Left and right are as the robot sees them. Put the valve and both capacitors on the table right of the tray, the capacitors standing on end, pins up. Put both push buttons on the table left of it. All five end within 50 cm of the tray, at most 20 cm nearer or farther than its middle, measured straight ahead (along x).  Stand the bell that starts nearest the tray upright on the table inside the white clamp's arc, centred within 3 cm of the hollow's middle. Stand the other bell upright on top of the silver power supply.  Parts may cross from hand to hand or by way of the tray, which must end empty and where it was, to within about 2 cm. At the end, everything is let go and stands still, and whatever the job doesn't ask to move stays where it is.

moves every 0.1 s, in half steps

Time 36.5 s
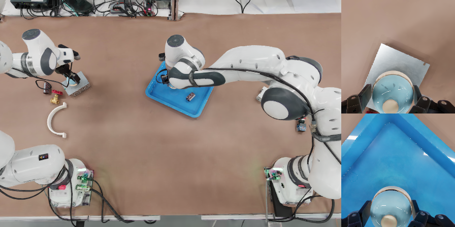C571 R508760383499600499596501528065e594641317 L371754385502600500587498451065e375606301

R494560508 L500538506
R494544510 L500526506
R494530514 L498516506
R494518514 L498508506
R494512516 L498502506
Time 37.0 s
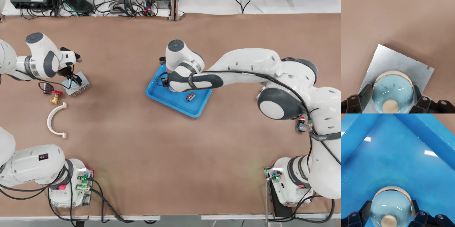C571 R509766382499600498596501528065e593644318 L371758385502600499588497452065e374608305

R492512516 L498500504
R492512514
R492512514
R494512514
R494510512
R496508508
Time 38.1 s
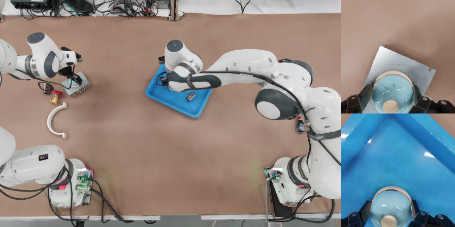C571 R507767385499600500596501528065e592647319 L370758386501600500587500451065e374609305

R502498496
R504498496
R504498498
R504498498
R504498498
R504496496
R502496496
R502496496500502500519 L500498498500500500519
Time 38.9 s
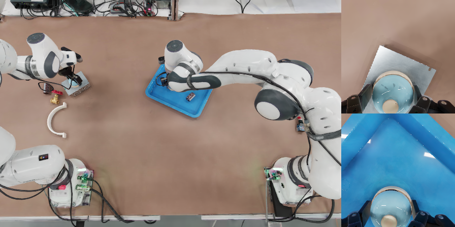C571 R507767385499600500596501528065e592647318 L370758386501600500587500451065e374609305

R502496496500502500519 L500498498500500500519
R502496496500502500519 L500498498500500500519
R502496496500502500513 L500498498500500500513
R502498496
R504498496
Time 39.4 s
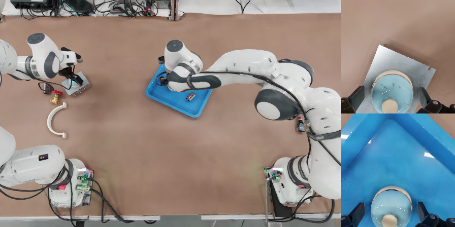C571 R507767385499600500596501528084e592647318 L371759386501600500587500451084e374609305

R504500496
R504500496
R502500496
hold
hold
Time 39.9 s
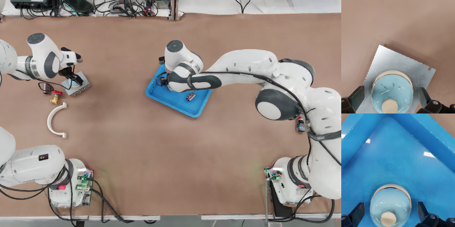C571 R508767384500600500596500527084e592646318 L371759386501600500587500451084e374609305

R500480502 L500492500
R498460502 L500486500
R510424488510516492500 L500470500
R522394470518534482500 L502458498
R539396448532552474500 L502438494
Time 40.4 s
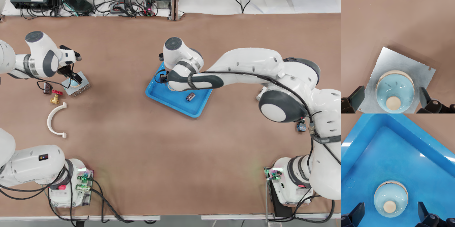C571 R509757384504600505599496516084e592640313 L370755387500600501587501451084e375607302

R549406433544564468500 L504422492
R557436425552570471500 L506410492
R559464425558572475500 L508406490
R561490433562570479500 L512416492
R559506439566568483500 L514430492496500494500
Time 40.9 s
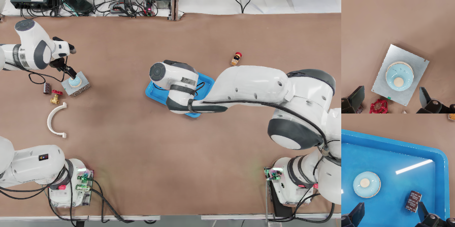C571 R518746369529590531592482464084e588628294 L369739387497600501587503452084e378602292

R553516447568562487500 L516452494496500494500
R547520451568558491500 L516468496496500492500
R532520466558542495500 L516484498496500492500
R520520480546528495500 L516494500496500492500
R506516500528514496500 L516498500496502490500
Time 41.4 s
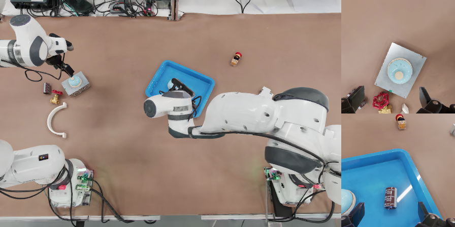C571 R527748359547574548573498432084e582629281 L368734386496600501588504452084e379600288

R498512512516506496500 L516500502496502490500
R492508518508500496500 L516500502496502492500
R488506518506498496500 L516500502496502492500
R486506514504496496500 L514498504498502492500
R484508510504496498500 L508498506498502494500
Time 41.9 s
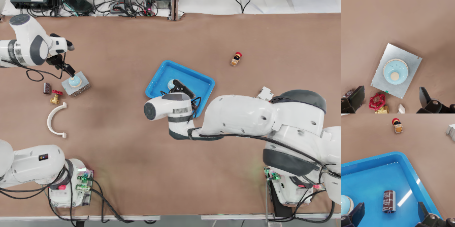C571 R529748359549572550571500430084e581630280 L371734385499600500587501452084e379600288

R484508508 L502500506
R486508506 L498502504
R488506504 L500504504
R494504500 L500506502
L502506502
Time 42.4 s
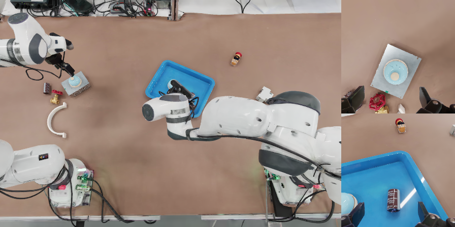C571 R526750361548571552572501431084e580632280 L370733386500600500587500451084e379601288

R500498498 L500506502
R502496498 L500504502
R502496498 L500502504
R502496498
R504498498
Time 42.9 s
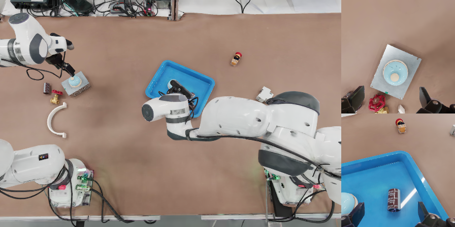C571 R526750361548570552572501431084e579632280 L371734386500600499587499451084e379601289

R502498498
R502498498
R502498498
R502498498
R508506504498500500473
R514514512498500500473
R524536526498498500474
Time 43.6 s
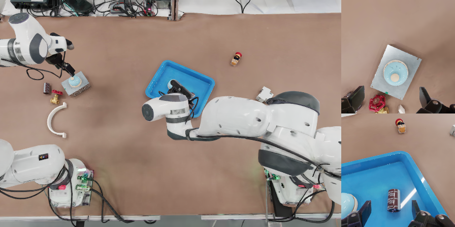C571 R527750361549570552572501431061e579633280 L371734386500600499587499451084e379601289

R532558538498498500491
R530572538
R524580536
R516572528
R508562520
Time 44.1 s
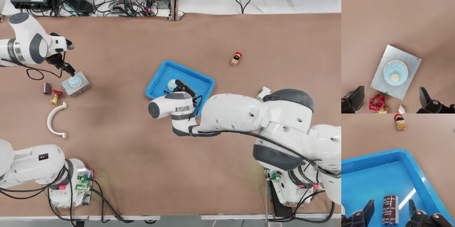C571 R533759366550570551572499431056e578636283 L371734386500600499587499451084e379601289

R500544514
R496528512
R494518510
R492514512
R492514512
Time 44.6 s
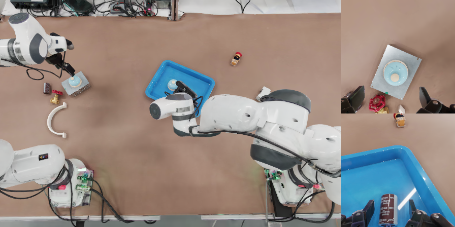C571 R533762366550570551572499431056e577637284 L371734386500600499587499451084e379601289

R492514512
R496512510
R498510508
R498508506
R498504504
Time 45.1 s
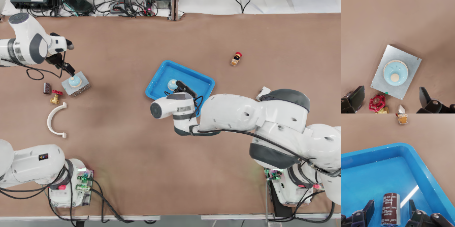C571 R533764367548571551573500431056e577638285 L371734386500600499587499451084e379601289

hold
R498498502
hold
hold
hold
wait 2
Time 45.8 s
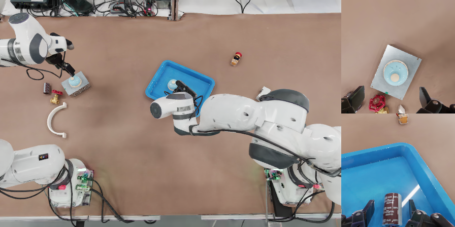C571 R532764368548571551573500432056e577638285 L371734386500600499587499451084e379601289

R500498498500500500460
R500498498500500500460
R500498498500500500460
R500498498500500500461
R500498498500500500471
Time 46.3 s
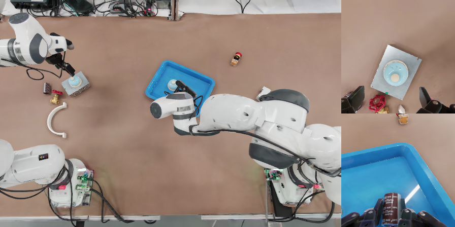C571 R532764368548571551573500432029e577638285 L371734386500600499587499451084e379601289

R500498498500500500471
R500498498500500500471
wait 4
R502478500 L492504498500496500500
R502458500 L484506498500494500500
R528428498474488490490 L460514496500486500500
R556402495450476479490 L442520495500478500500
R590402491422464473490 L416530495500468500500
